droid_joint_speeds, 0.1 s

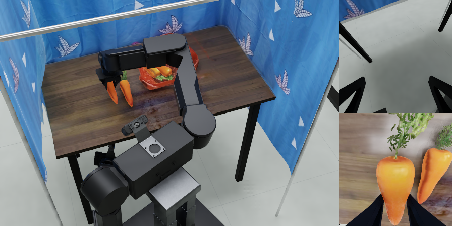R joints -102 28 96 -92 -121 -80 68, 602 -149 85, 5 4 -100, -30 -95 -5, 34. L joints 1 -2 -28 94 -4 -18 -34, 494 -43 -226, 64 -55 -53, -71 -69 -13, 99. Torso joints 200. Base. Camera -551 497 1400, 50 -43 -76, -65 -76 0

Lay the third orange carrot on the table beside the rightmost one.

[0.16, -0.08, -0.01, 0.06, 0.00, -0.13, -0.07, 1.00, 0.00, 0.00, 0.00, 0.00, 0.00, 0.00, 0.00, 0.01, 0.000, 0.000, 0.000, 0.00]
